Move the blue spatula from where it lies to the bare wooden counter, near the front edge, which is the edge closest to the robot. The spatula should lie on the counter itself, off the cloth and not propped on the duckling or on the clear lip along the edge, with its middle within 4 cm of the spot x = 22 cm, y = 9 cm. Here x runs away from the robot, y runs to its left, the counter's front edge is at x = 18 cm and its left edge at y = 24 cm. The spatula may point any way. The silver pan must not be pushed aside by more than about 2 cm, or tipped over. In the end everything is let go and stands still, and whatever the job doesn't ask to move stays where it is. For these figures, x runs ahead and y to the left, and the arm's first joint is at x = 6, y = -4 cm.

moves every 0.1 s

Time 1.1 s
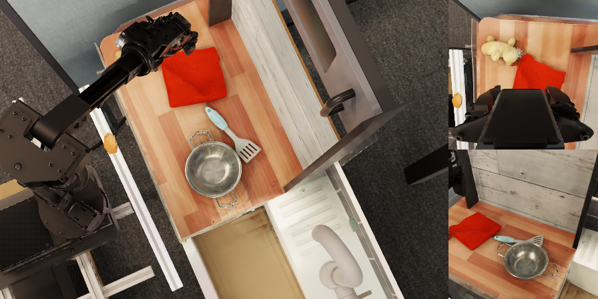C581 R475757326492599510411498454051

R509506490499496499480
R518512481497493498480
R522517476496494498489
R525518474497495498500
R521517477497496499500
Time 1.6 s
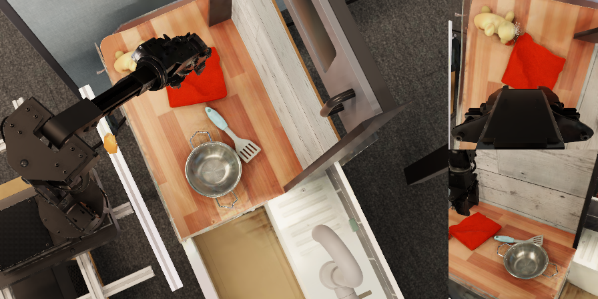C581 R483762319496600508417501444032

R519520477496496499500
R519522478496496498500
R517521479497497499500
R510514486
R509512490498499500500
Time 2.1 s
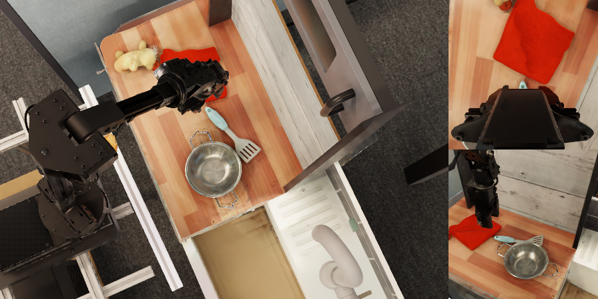C581 R490769312499600505421502439032

R508514490497497500500
R507514489497497500500
R506512491
R505510493498499501500
R504509493
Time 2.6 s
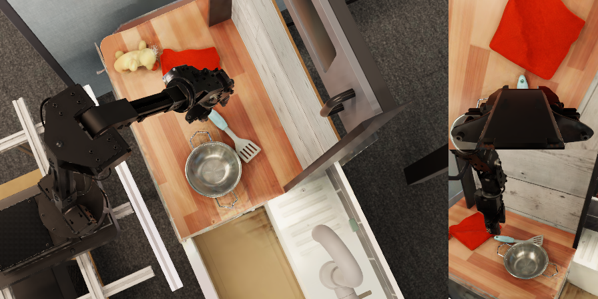C581 R493775309500600503424502435032

R505508494499498500500
R505508494
R504509493
R503507493498499501500
R502504495
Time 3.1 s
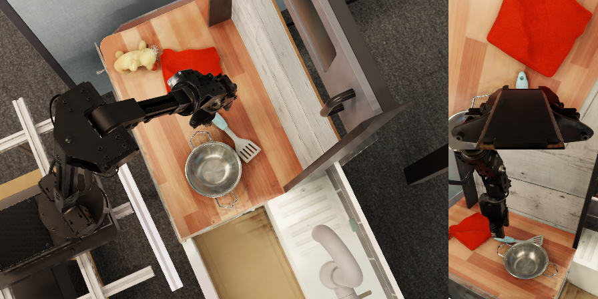C581 R494777307501600502425502434032

R502502497
R502503497
R501503497
R502502497
R502501498
hold
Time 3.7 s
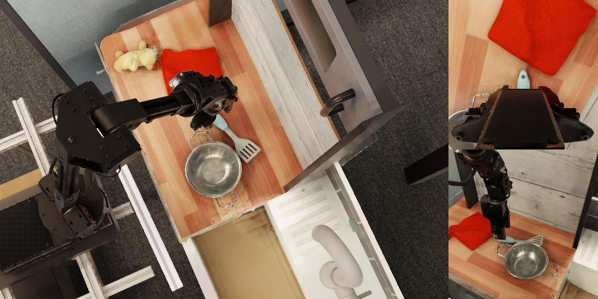C581 R494778307500600501425501434032

hold
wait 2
R500506500
R500510500
R500512500
R500509501
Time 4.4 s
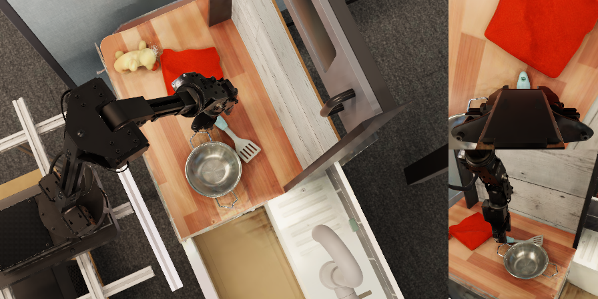C581 R495781306500600501425501433032

R499508500
R500507501
R499508500
R499507500
R500505501
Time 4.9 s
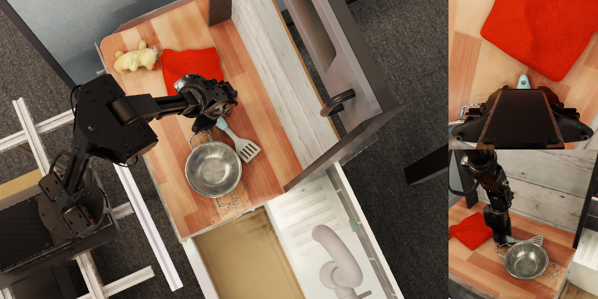C581 R495785306500600500426500433032

R500503501500501500468
R499502501500500500468
R499501501500500500482
R500501501501501500484
R499501501500501500484
R499501500500500500484
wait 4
R504493504
R508485507
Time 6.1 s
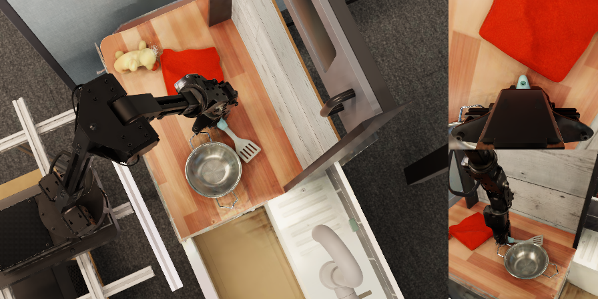C581 R495785306500600500426500433016

R505470511
R500458514
R502468511
R502486507501499497490
R500495503
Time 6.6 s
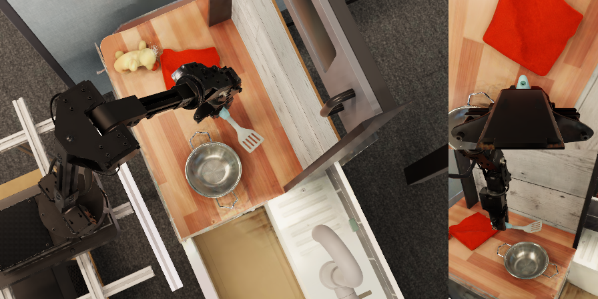C581 R496775309499600500425499434016

R500495502
R500495502
R500495503
R500497502
R501498501
